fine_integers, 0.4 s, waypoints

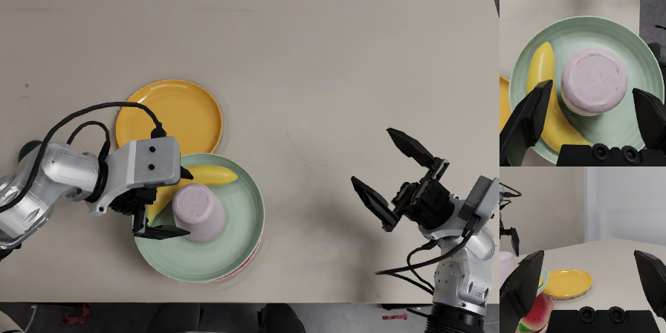R 294 -192 218, 54 77 35, 82 -57 -2, 81. L 233 53 171, 4 -70 -72, -100 -5 0, 71. Camera 89 -42 685, 37 2 -93, 6 -100 0
29363,-19186,21781,-12987,-6593,-18433,8093,23305,5296,17071,18210,-17302,7383,7146

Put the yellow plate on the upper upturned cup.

29367,-19186,21775,-13004,-6612,-18432,8217,25425,9954,20603,18102,-18599,8511,6315
